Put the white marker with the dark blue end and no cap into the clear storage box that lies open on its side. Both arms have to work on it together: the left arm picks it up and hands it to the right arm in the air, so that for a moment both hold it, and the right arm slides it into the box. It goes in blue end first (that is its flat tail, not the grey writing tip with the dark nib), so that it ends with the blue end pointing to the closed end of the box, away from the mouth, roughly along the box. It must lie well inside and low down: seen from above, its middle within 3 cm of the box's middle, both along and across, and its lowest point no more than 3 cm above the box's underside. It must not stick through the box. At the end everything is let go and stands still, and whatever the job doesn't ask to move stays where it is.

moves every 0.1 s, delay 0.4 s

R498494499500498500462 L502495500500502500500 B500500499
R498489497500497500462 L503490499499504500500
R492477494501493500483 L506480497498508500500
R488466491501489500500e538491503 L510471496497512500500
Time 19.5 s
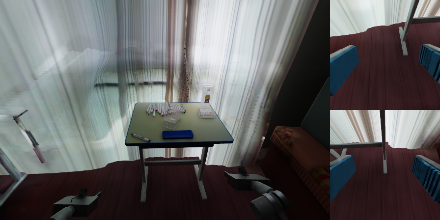C531 R588668371498564577600502500064e599632250 L405686355500567575600501500074e398636234 E500530

R483454487501486500500e549485507 L514459495496517501500
R481447484502483499500 L516451494495521501500
R475446482503482500500 L520448493495523502500
R471448480502481500500e535478517 L522447492495523502500
R466452477502481500500e535474519 L527449490495524503500
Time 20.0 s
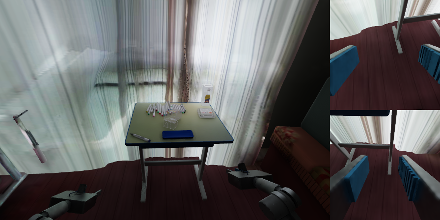C531 R580651366483562576598502520038e609628252 L410671353515571569598501478074e385631241 E500530

R464455475502482500500 L530450489495525503500
R459461471502483501500 L535454488495526504500
R456464470502483501500e512480520 L538457487496525504500
R453472469501484501500e510480522 L543462485496525504500
R453475469502485500500 L545465484496525505500
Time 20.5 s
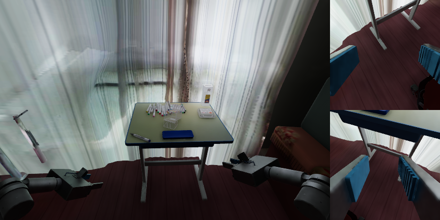C531 R561625354456559568585501553038e624619261 L424645348538578550579501438074e368616262 E500530

R451480466502485500500 L549470483497525505500
R449483466501486501500e492488523 L551474483498524505500
R449485466501486501500e491485524 L551478482498523505500
R450485467502486501500 L550481482498522505500
R457487472501489501500 L542485485499518504500
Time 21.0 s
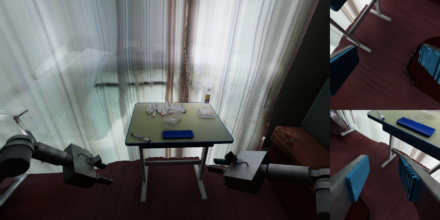C531 R535612336437556554565501576038e623612272 L448627340548585524544501410074e373599286 E500530

R464489476501491501500 L534487487499515503500
R477493485501494500500e492490514 L522492491499510502500
R486496491500496500500e498489510 L514495494500506501500
R496497498 L505498497500503501500
L501500499
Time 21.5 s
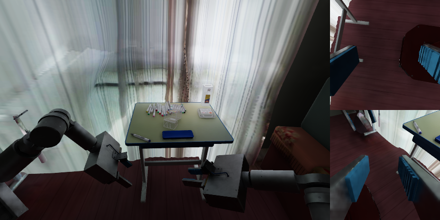C531 R513606322426554541549500587038e616608281 L468619333546588507514500401074e388590299 E500530

L500501499
hold
hold
hold
B503504496
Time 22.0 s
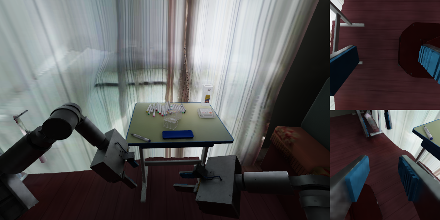C531 R509605319425554538545500589038e613606284 L472618332545589504509500400074e392586303 E500530

B505508493
B508512491
B510515489
B510515489
B511515488
B510515488
B511515488
B510515488
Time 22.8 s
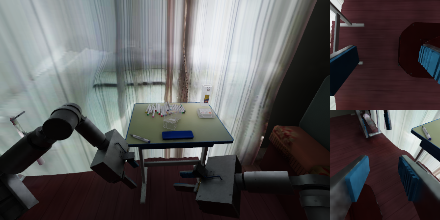C531 R509605319425554538545500589038e614606284 L472618332545589504509500400074e393586302 E500530

B511515489
B510515489
B511515489
B510515488
B511515488
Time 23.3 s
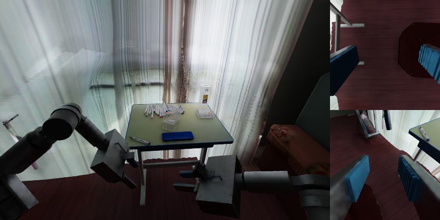C531 R509605319425554538545500589038e614606284 L472618332545589504509500400074e393586302 E500530

B510515488
B511515488
B510515488
B511515489
B510515489
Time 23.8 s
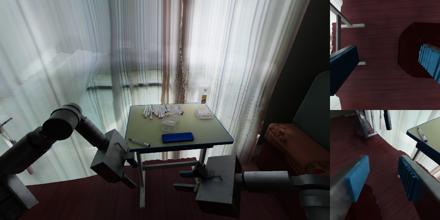C531 R509605319425554538545500589038e614606284 L472618332545589504508500400074e393586302 E500530

B510515489
B510515488
B511515488
B511515488
B511515488
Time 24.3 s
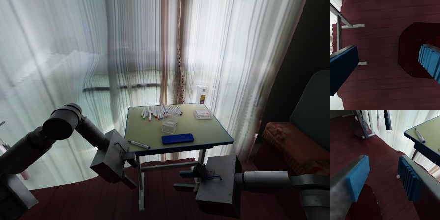C531 R509605319425554538545500589038e614606284 L472618332545589504508500400074e393586302 E500530

B510515488
B510515489
B510515489
B510515489
B511516488
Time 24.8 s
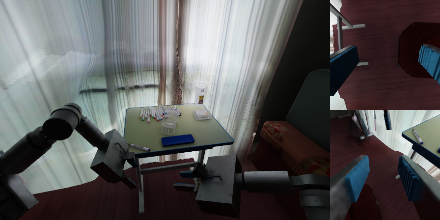C531 R509605319425554538545500589037e614606284 L472618332545589504508500400074e393586302 E500530

B511516488
B511516488
B510515488
B510515488
B510515488
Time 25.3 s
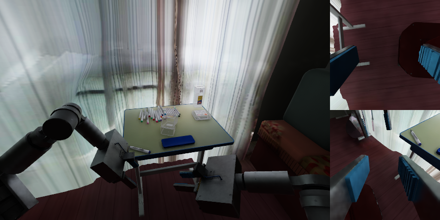C531 R509605319425554538545500589037e614606284 L472618332545589504508500400074e393586302 E500530

B510515489
B510515489
B510515489
B511515488
B511515488
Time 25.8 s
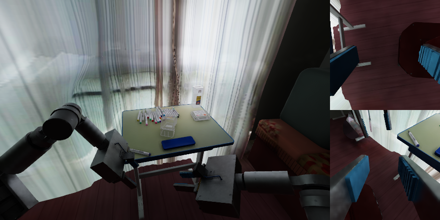C531 R509605319425554538545500589037e614606284 L472618332545589504508500400074e393586302 E500530

B511515488
B510515488
B510515489
B510515489
B510515488
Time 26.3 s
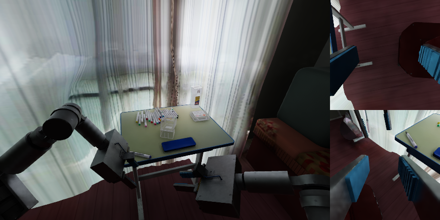C531 R509605319425554538545500589037e614606284 L472618332545589504508500400074e393586302 E500530

B510515488
B510515488
B510515488
B511515489
B511516489
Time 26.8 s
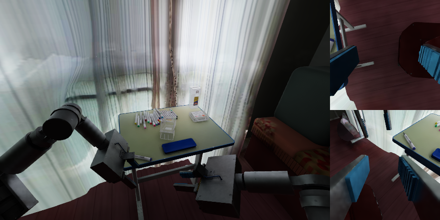C531 R509605319425554538545500589037e614606284 L472618332545589504508500400074e393586302 E500530

B511516489
B510516488
B510515488
B510515488
B510515488
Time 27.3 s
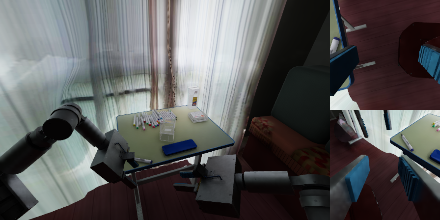C531 R509605319425554538545500589037e614606284 L472618332545589504508500400074e393586302 E500530

B510515489
B510515489
B510515489
B510515488
B511515488
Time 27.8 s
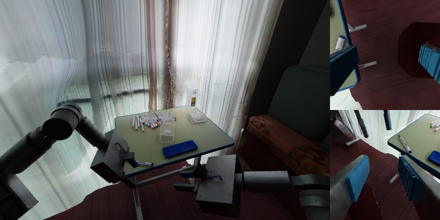C531 R509605319425554538545500589037e614606284 L472618332545589504508500400074e393586302 E500530

B511515488
B511515488
B510516488
B510516488
B510515489
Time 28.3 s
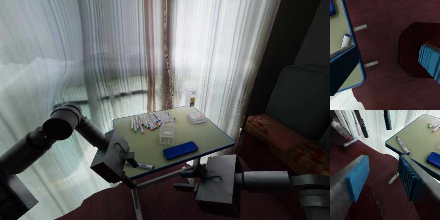C531 R509605319425554538545500589037e614606284 L472618332545589504508500400074e393586302 E500530

B510515489
B510515489
B510515488
B510515488
B510515488
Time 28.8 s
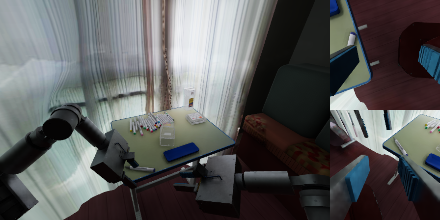C531 R509605319425554538545500589037e614606284 L472618332545589504508500400074e393586302 E500530

B510515488
B510515489
B510516489
B510516488
B510516488
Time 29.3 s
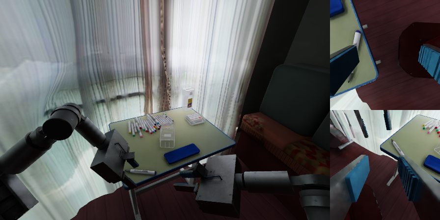C531 R509605319425554538545500589037e614606284 L472618332545589504508500400074e393586302 E500530

B511515488
B511515488
B511515489
B510515489
B510515489
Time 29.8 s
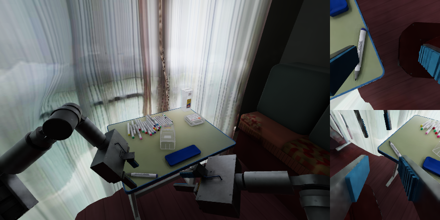C531 R509605319425554538545500589037e614606284 L472618332545589504508500400074e393586302 E500530

B510515488
B510515488
B510515488
B510516488
B510516488
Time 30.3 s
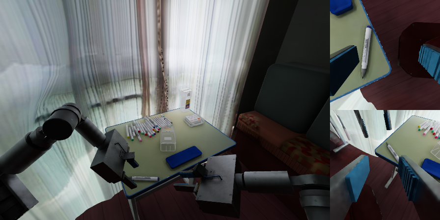C531 R509605319425554538545500589037e614606284 L472618332545589504508500400074e393586302 E500530

B510516488
B510515489
B510515489
B510515489
B510515488
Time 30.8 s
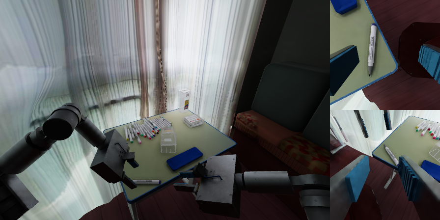C531 R509605319425554538545500589037e614606284 L472618332545589504508500400074e393586302 E500530

B510515488
B510515488
B510515488
B510516488
B510516489
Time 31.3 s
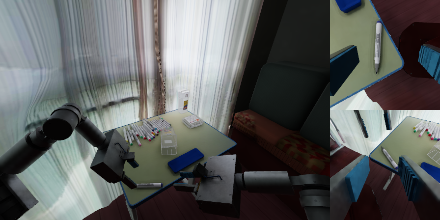C531 R509605319425554538545500589037e614606284 L472618332545589504508500400074e393586302 E500530

B510516489
B510515489
B508511492
B505507495
hold
